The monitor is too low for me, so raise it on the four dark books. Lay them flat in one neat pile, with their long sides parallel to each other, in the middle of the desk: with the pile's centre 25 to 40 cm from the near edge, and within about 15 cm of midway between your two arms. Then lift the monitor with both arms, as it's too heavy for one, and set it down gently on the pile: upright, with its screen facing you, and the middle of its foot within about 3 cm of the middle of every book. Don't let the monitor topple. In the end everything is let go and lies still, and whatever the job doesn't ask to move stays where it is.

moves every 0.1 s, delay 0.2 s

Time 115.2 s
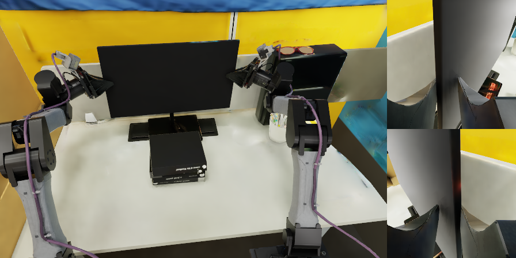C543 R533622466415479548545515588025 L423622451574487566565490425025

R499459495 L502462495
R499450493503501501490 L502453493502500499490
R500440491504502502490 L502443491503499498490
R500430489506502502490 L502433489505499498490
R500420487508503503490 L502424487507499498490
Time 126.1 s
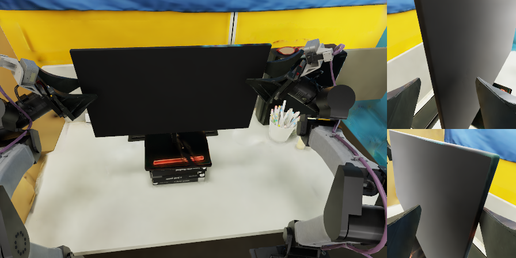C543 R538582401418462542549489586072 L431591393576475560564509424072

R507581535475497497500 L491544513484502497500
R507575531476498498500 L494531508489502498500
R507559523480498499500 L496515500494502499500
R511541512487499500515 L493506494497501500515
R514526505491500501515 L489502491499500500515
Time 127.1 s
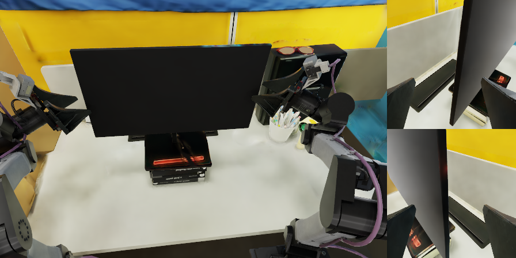C543 R548599405419474553554503584087 L420605393571482568568495427086

R514506491496504504500 L495488480502496501500
R512507493495503504500 L496491482502497501500
R512507493494503504500 L495491483502497501500
R510506494495503504500 L497491484
R508507496495502504500 L499492486501498500500
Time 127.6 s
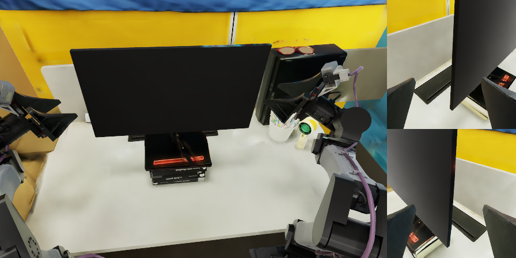C543 R554596397425471559562499578087 L414600385565481574575500434086

R507509500495501505500 L500495489
R507510502494501505500 L501494490
R508510502494501505500 L500494491500499499500
R508509501494501505500 L499494491500498499500
R508509501495501505500 L500493490501498500500
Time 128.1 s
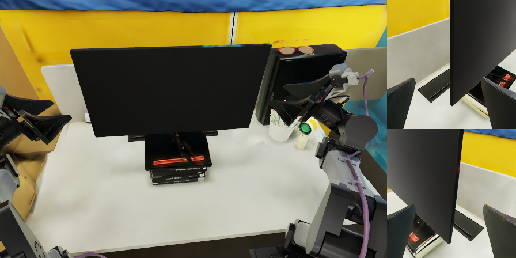C543 R556594393427470561565497576087 L413598381563481575577502436086

R507510503494501505500 L501494492
R506511506493500505500 L501496495
R505511507493500505500 L502498497
R505512508493499505500 L502498498
R505512508494499505500 L501498498
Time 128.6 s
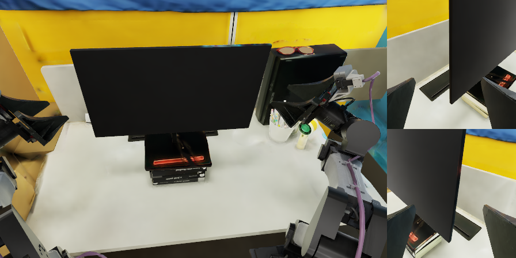C543 R557593391428469562566495575087 L412597379562481576578502438086

R505513509493500505500 L502498498
R505511508494500504500 L502498498
R504507506496500503500 L501498498
R502503504
R501501502
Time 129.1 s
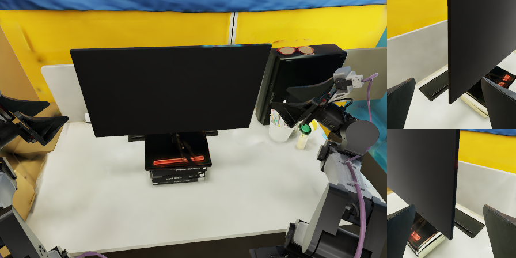C543 R558595392428470563566501575087 L413597378562481576578502438086

hold
hold
hold
hold
hold
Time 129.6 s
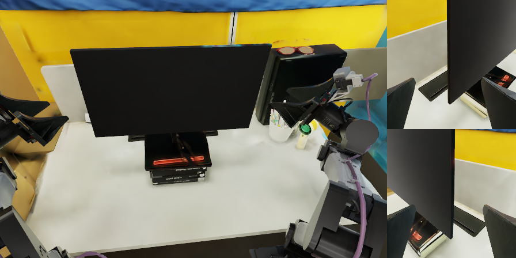C543 R559596393429470563566503575087 L413596378562480576578502437086

hold
hold
hold
hold
hold
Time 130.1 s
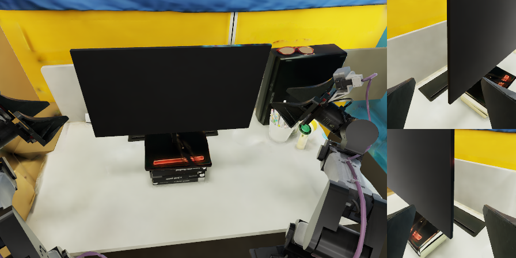C543 R559596393429470563566503575087 L413596378562480576578502438086

hold
hold
hold
hold
hold
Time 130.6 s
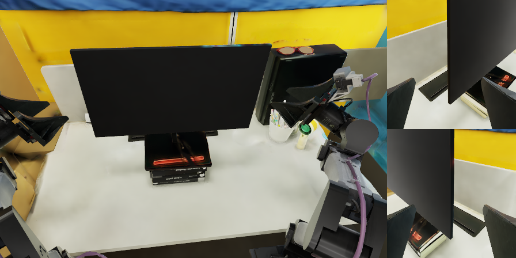C543 R559596393429470564566503575087 L413596378562480576578502438086

done
